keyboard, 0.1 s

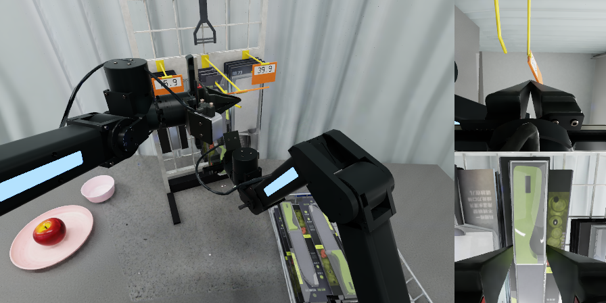R -20 444 590, -35 12 93, -94 0 -35, 41. L 12 193 417, 93 2 36, 1 -100 2, 0. Camera 709, -1 60 80, 100 1 0

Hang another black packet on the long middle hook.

R> a3 f1 w7 x41
